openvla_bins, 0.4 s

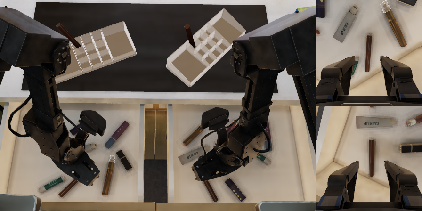R 135 157 885, -19 29 94, 89 -36 29, 45. L -205 154 880, 0 32 95, 76 61 -20, 44. Camera 810, 2 -39 -92

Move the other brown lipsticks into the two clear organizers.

127 131 137 121 134 129 177 128 132 136 119 129 135 175
